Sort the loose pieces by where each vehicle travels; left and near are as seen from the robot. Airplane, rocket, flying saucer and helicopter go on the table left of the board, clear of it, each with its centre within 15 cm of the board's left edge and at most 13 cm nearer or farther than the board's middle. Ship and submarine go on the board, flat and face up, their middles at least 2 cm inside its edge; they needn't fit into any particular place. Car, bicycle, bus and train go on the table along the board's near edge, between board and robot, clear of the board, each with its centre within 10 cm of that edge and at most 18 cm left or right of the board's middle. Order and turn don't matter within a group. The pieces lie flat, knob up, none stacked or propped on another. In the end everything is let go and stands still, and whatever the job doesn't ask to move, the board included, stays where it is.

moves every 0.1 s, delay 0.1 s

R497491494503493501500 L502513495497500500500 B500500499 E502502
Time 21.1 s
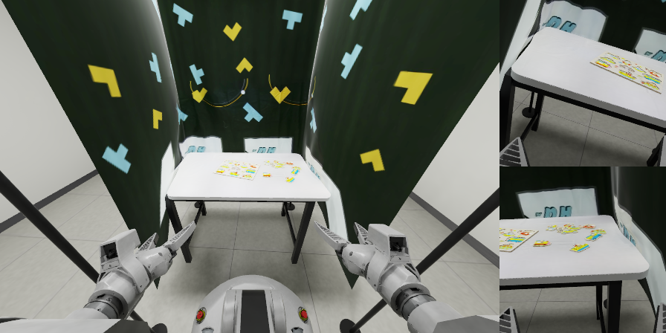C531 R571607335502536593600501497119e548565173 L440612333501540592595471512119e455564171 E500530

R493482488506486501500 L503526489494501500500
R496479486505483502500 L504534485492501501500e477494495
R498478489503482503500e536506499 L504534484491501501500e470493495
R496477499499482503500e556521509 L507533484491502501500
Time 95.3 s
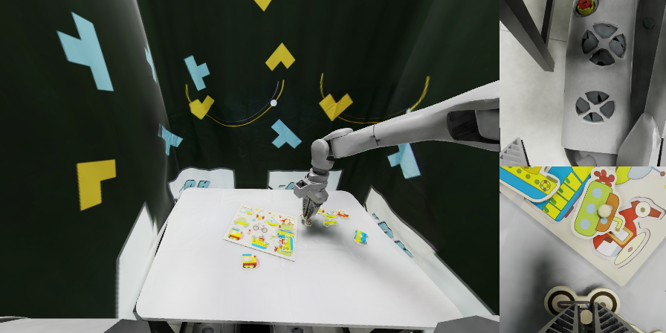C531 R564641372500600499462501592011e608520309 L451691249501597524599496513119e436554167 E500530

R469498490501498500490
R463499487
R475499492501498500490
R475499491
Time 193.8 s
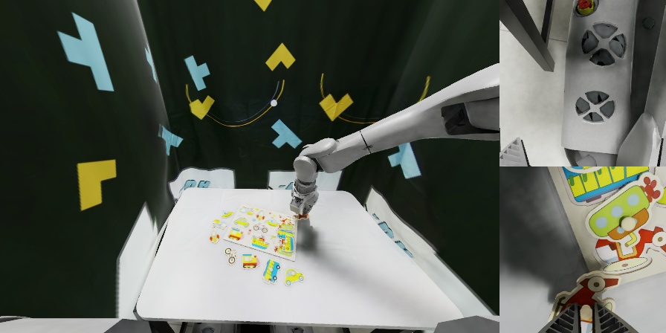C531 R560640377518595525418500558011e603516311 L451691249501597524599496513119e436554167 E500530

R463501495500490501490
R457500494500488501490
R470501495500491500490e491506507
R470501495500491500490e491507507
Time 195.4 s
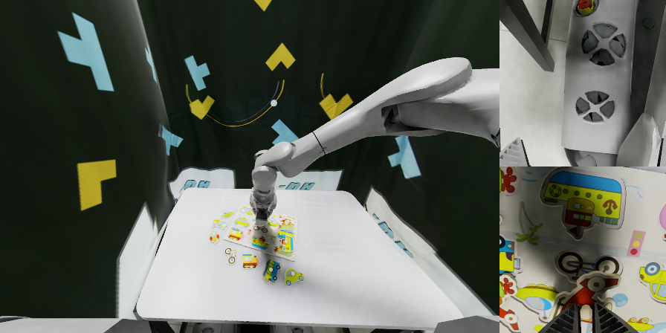C531 R512640369504595531401500512011e581518322 L451691249501597524599496513119e436554167 E500530

R464500493499490501490e483509505
R460500492500489501490e481510505
R474502493499493500490
R472501493499492500490
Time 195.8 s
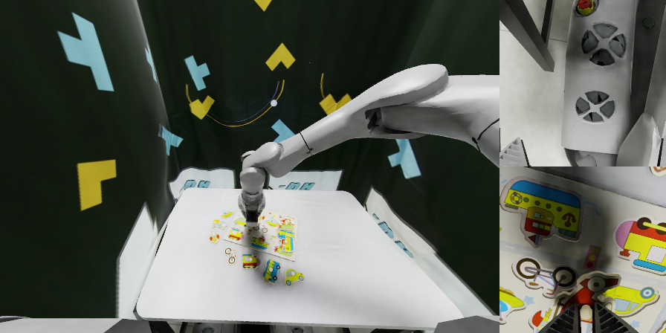C531 R500639367500595531400500500011e575520324 L451691249501597524599496513119e436554167 E500530

R465501493500490500490
R459501491500488501490
R470501493499492501490
R470500493499492501490
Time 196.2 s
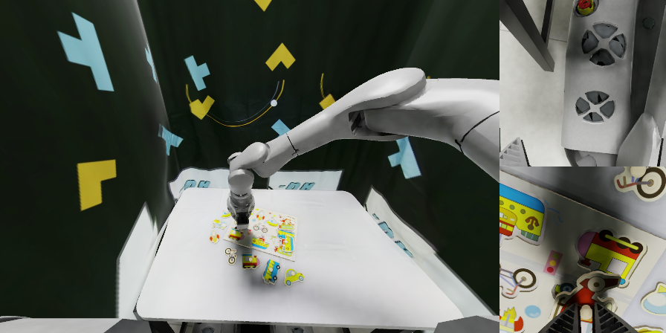C531 R489640365497595531401501487011e567521325 L451691249501597524599496513119e436554167 E500530

R463500492499490501490
R457500491500488501490
R470500493500492501490
R470500492499492501490e483511499
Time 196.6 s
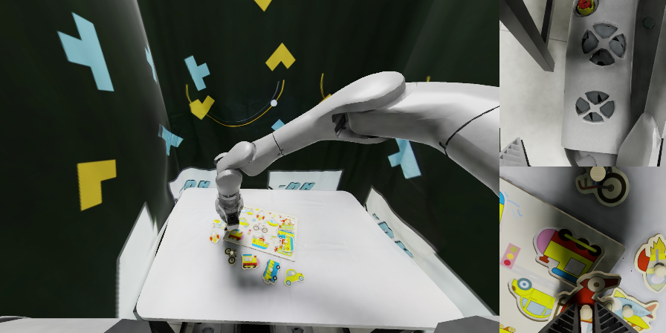C531 R477639363493595531403501475011e559523325 L451691249501597524599496513119e436554167 E500530

R463500492499490501490e479514499
R460502489499489500490
R472502491499493500490
R470501491499492501490
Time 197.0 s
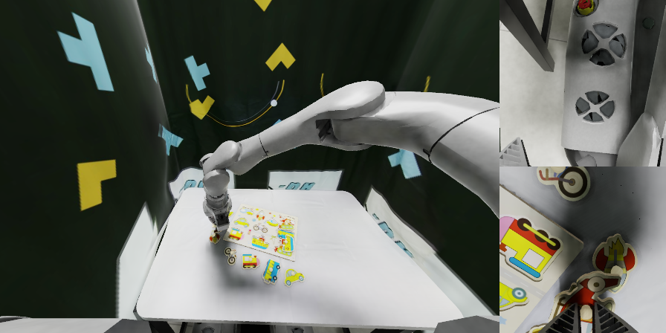C531 R466639361490595529407501464011e552527324 L451691249501597524599496513119e436554167 E500530

R464501491499490501490
R462502490499490501490
R469502491499492501490e480516494
R476506492499495501490e486519495
